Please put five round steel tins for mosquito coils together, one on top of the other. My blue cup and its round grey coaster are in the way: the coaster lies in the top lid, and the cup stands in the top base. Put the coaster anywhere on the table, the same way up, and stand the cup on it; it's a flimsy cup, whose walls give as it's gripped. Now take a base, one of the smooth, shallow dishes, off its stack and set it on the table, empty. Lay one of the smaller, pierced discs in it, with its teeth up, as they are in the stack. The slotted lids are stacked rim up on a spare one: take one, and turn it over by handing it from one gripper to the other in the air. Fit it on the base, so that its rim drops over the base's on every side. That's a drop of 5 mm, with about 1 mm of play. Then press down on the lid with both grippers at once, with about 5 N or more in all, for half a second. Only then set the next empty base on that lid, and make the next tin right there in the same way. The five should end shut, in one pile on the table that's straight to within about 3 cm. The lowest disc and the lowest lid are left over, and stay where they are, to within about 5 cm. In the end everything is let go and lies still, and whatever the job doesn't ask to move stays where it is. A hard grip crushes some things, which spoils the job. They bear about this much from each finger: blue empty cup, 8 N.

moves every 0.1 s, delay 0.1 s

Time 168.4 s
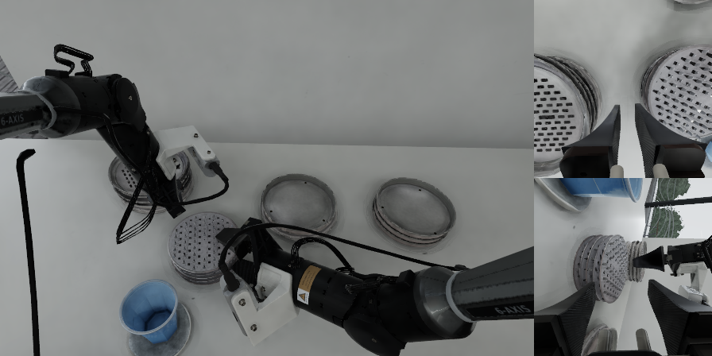C545 R486606311425536556471407521065 L460611337517598512555500417016

L507504495
L512502490
L511502491
L512499491
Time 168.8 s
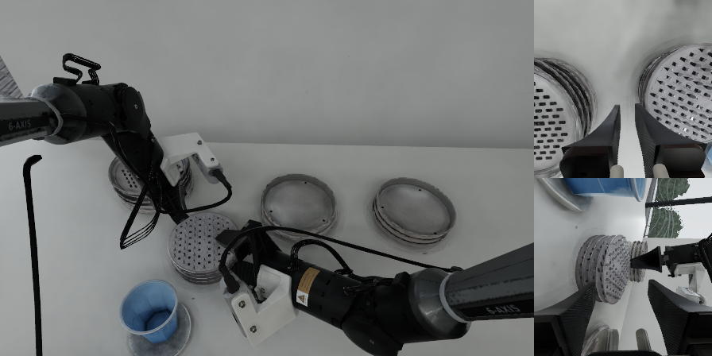C545 R486606311425535556471406521065 L462613335517598511554500416016

L512498492
L512498491
L508499493
L507499494
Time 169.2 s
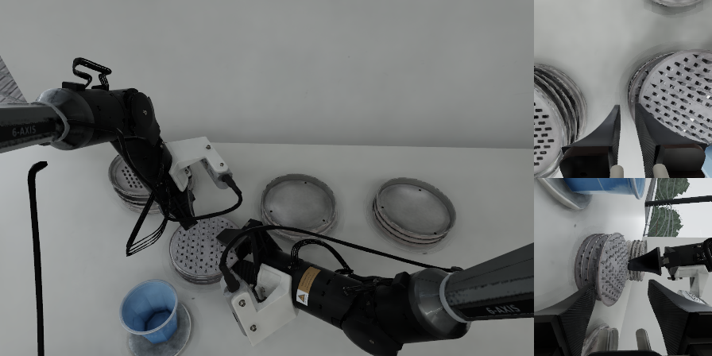C545 R487606312425535556472406521065 L465612333517598511554500416016

L506499495
L507499494
L508499493
L507499493
